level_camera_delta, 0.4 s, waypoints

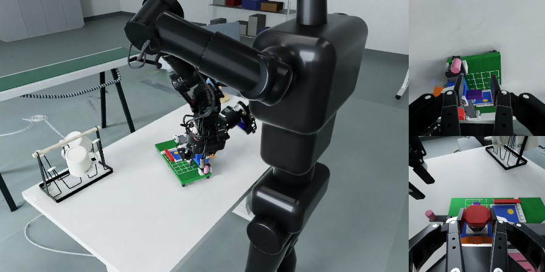R -19 589 932, -77 50 -40, -46 1 89, 42. L -26 584 812, -11 94 32, -95 0 -31, 40. Camera 704, 0 52 86, 100 0 0

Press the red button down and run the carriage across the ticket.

R502508501500500499492 L451489475501499501500
